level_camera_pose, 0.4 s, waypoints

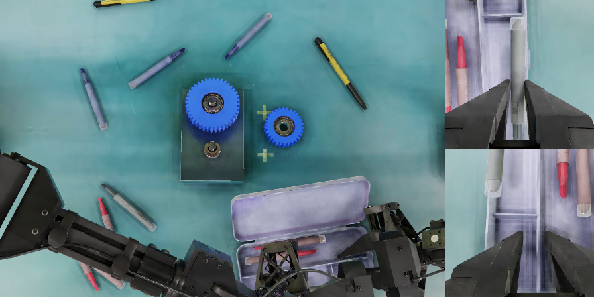R 209 787 -14, -67 73 -13, -18 1 98, 16. L 128 756 -56, 38 92 6, 12 1 -99, 9. Camera 804, 2 98 21, 100 -2 0
R552697246433573487482501598016 L532689236538592506512501401009

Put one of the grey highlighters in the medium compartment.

R552698247434574488483501598016 L532692237539592506514501401000
